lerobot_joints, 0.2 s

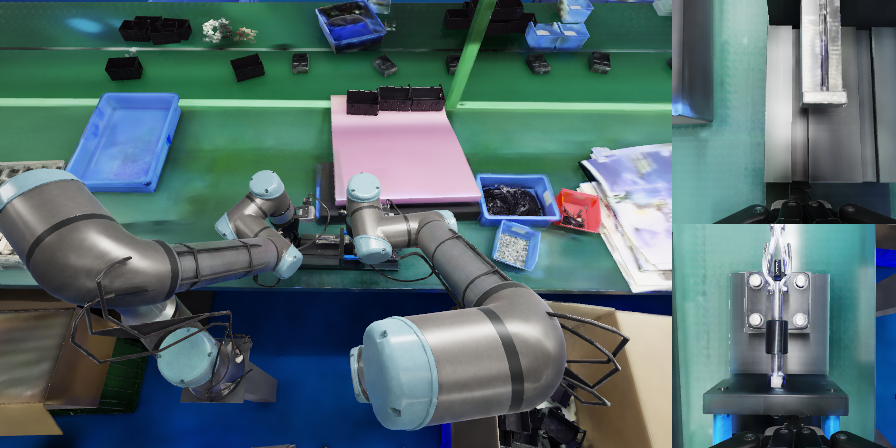R joints 98 -96 136 -130 -90 -82, 333 -100 83, -1 0 -100, -100 0 1, 0. L joints 48 -84 136 -147 -96 -132, 375 88 38, 0 -14 -99, -100 0 0, 0. Camera -122 -46 1039, 49 1 -87, 1 -100 0
{"right_j1.pos": 97.9, "right_j2.pos": -96.0, "right_j3.pos": 135.9, "right_j4.pos": -129.6, "right_j5.pos": -89.9, "right_j6.pos": -82.1, "right_grip.pos": 0, "left_j1.pos": 48.4, "left_j2.pos": -84.1, "left_j3.pos": 136.3, "left_j4.pos": -147.3, "left_j5.pos": -95.9, "left_j6.pos": -131.7, "left_grip.pos": 0}

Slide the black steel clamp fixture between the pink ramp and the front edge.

{"right_j1.pos": 97.7, "right_j2.pos": -96.3, "right_j3.pos": 135.7, "right_j4.pos": -129.2, "right_j5.pos": -90.0, "right_j6.pos": -82.4, "right_grip.pos": 0, "left_j1.pos": 47.9, "left_j2.pos": -84.3, "left_j3.pos": 136.0, "left_j4.pos": -147.2, "left_j5.pos": -95.9, "left_j6.pos": -132.0, "left_grip.pos": 0}
